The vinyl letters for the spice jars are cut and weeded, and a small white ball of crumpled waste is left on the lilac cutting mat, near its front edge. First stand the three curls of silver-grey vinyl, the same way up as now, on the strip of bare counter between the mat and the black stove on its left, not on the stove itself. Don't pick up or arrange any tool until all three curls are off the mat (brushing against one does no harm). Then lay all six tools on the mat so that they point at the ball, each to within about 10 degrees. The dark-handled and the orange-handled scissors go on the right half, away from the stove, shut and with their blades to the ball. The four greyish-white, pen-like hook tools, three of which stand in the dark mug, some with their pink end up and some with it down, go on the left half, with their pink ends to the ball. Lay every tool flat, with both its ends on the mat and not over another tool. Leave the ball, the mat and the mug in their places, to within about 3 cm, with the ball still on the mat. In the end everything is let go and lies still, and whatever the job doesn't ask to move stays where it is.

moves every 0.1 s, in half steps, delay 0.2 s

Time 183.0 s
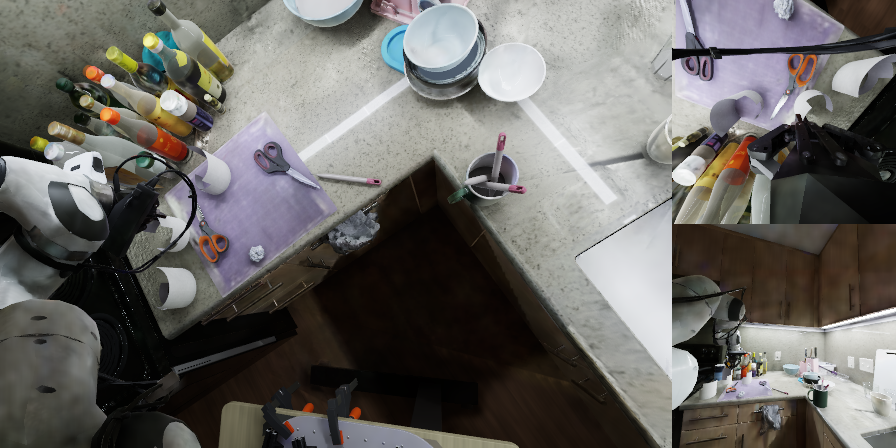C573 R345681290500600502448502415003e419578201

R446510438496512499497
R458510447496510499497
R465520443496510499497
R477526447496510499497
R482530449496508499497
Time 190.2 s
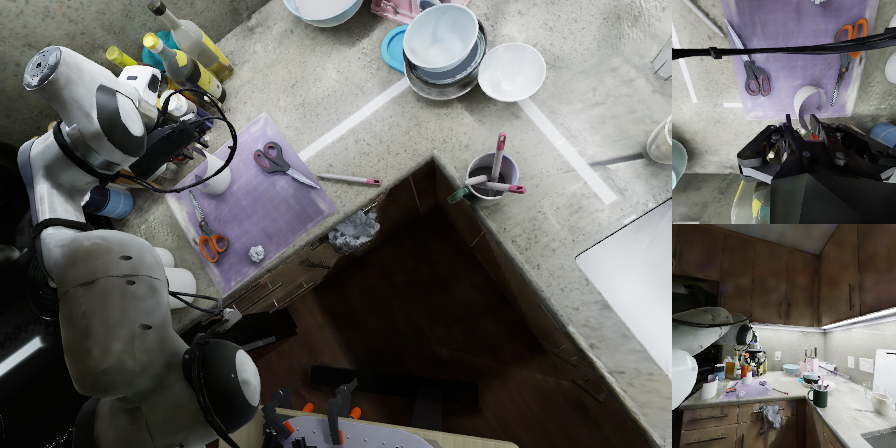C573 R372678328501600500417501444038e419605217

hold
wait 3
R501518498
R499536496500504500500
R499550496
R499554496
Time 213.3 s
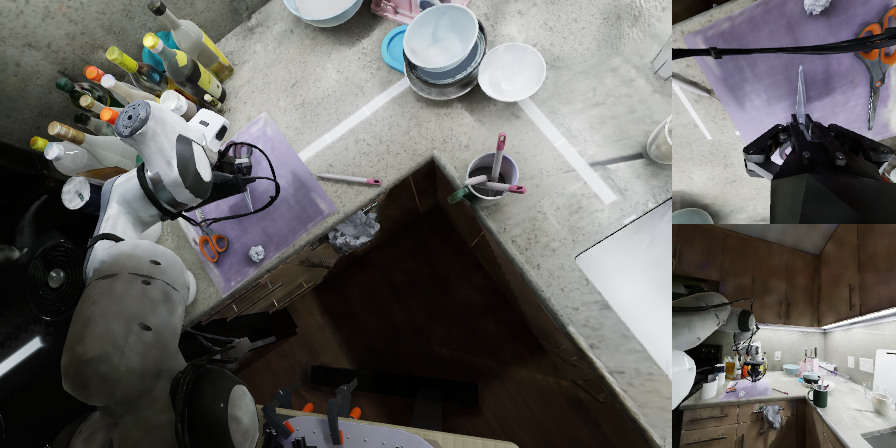C573 R388703316501600497404501473019e426591213

R482530526506502502490
R482530526506502502490
R482530526506502502490
R482526527506502502490
R482520527506502502490
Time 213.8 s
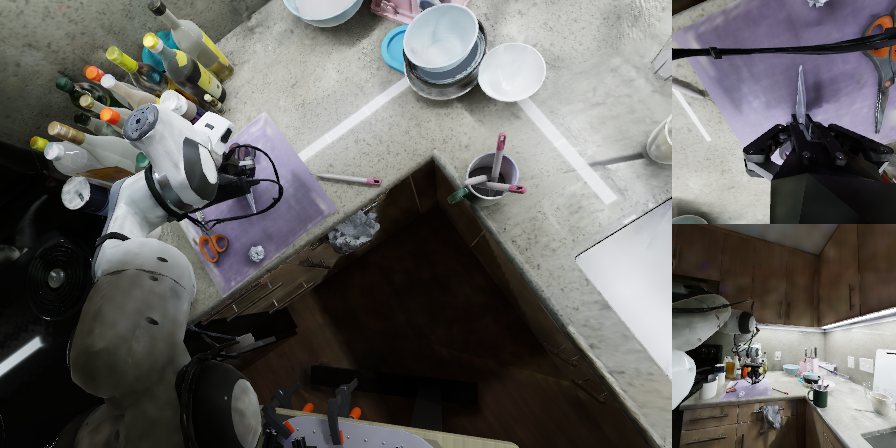C573 R388707316501600497404500474019e425593214

R482514527506502502490
R482510526506502502490
R482510526506502502490
R484510522
R488508515
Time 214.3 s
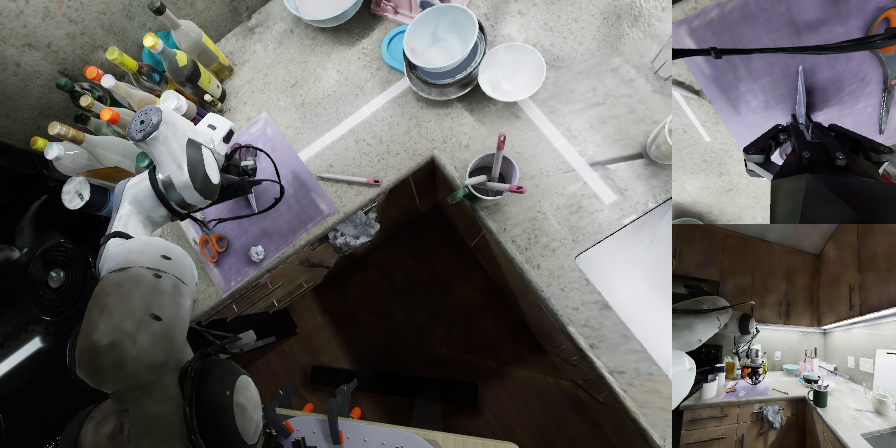C573 R387709317501600498403500474019e425595215

R495506509
R501502504
hold
R503500497
R503498497
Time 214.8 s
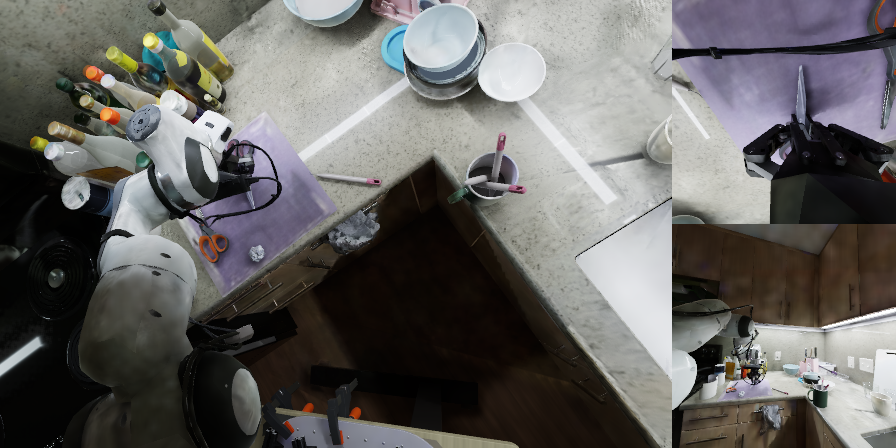C573 R385710319500600500403500474019e423597215

R501498496
R501498496
R501498496
R501498496
R501498496
R501498496
R501498496500500500514
R501498496500500500508
R501498496500500500508
R501496496
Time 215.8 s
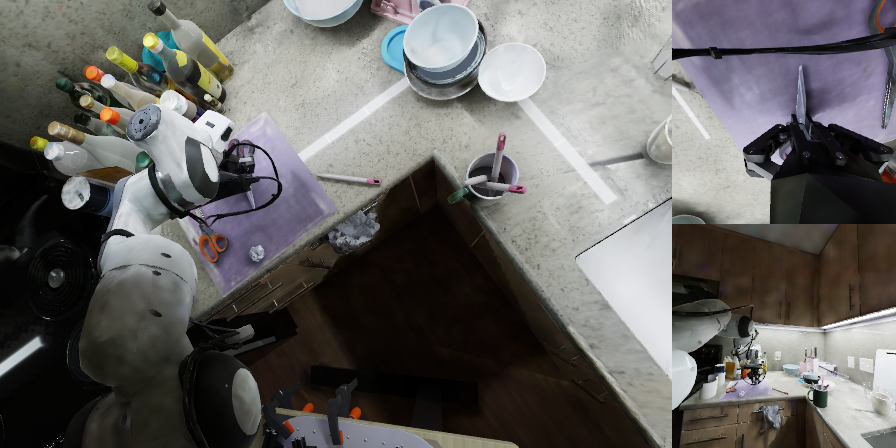C573 R385710319500600500403500475026e423597215

R508452496500496500500
R515408495500494500500
R541400491498478499500
R569410485496462499500
R562444480496466499500
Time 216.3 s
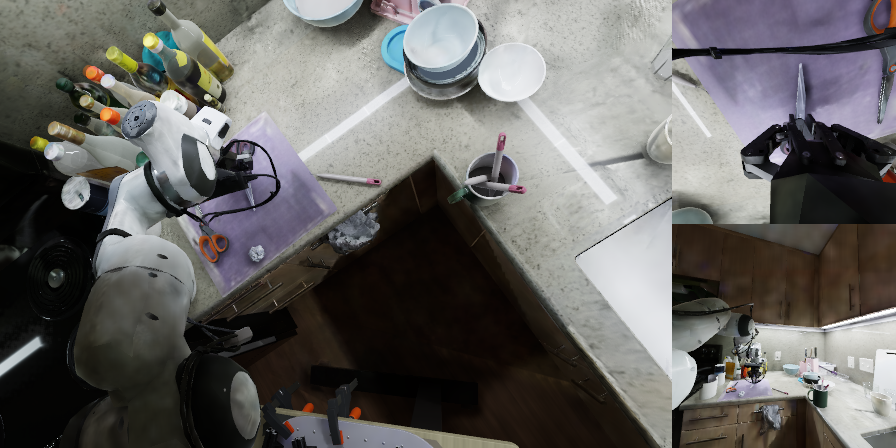C573 R386702321500600502404500473026e425595214

R573474475496460499500
R576492472496452499500
R584494473496444499500
R593490478499442497500
R596486481501440498500
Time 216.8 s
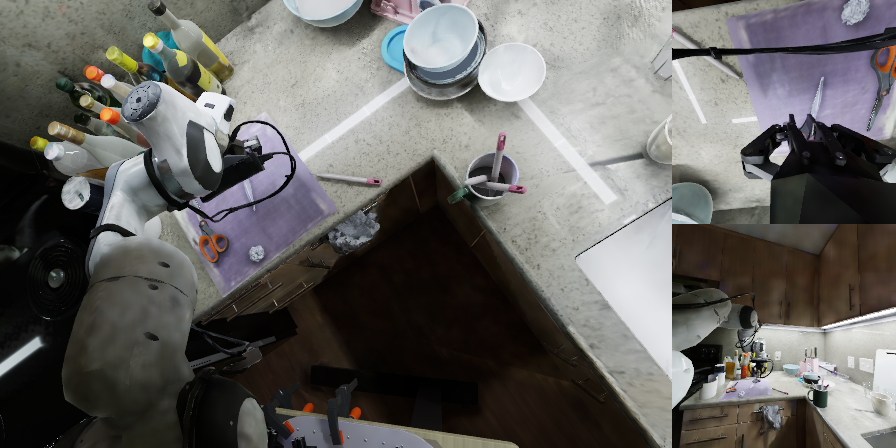C573 R399695320499600500413499451026e431587212

R595484483501438498500
R592484482503438499500
R591484484503438499500
R591486484503438499500
R591486484503438497500
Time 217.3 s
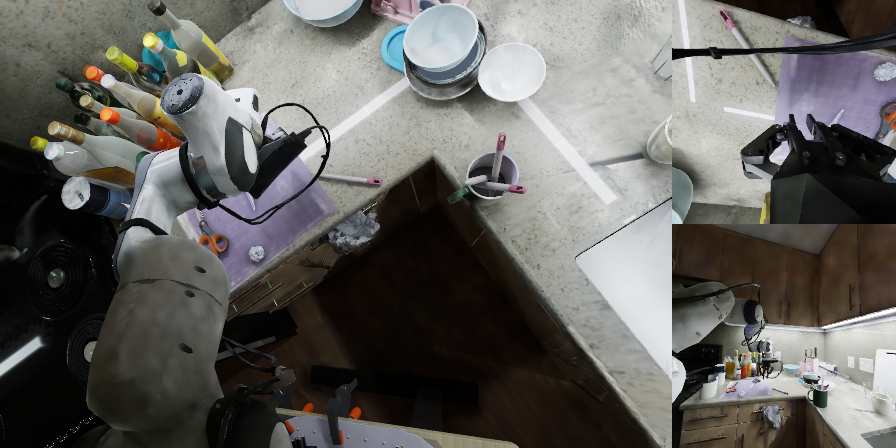C573 R417693319499600499434498425026e440583210

R586486484503442497500
R576486485503446497500
R562488486503454499500
R538490488501466498500
R531492490501470496500
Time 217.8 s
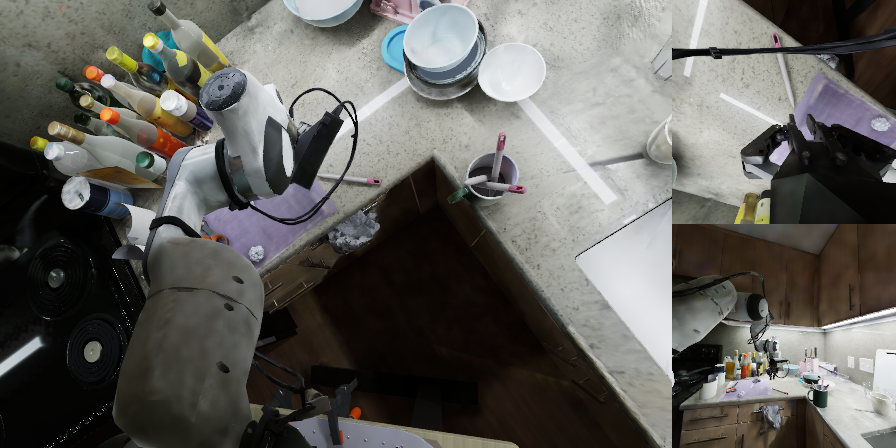C573 R433692317499600499459499409026e447580208

R524492492501472496500
R524492492501474496500
R526492492503478499500
R526492492503480499500
R526492492501480498500
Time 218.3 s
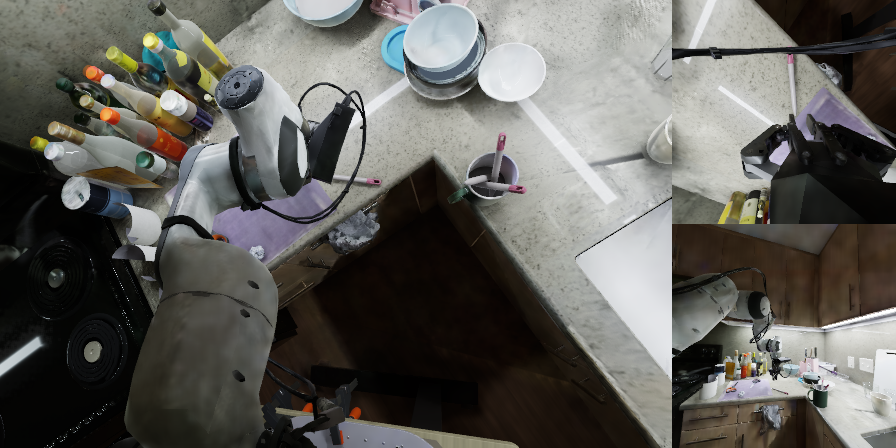C573 R438691317499600499471499404026e449579207

R524492492501480496500
R522494493501480496500
R513494492501484496500
R509494493501488498500
R505494493501490498500
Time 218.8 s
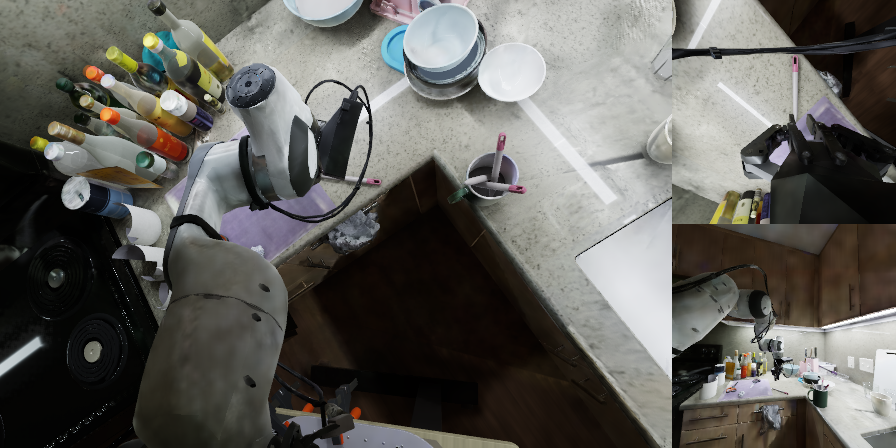C573 R442691316499600499478499402026e451579207

R505494493501490498500
R505494493501492496500
R505494493501492496500
R505496493501494498500
R504496495
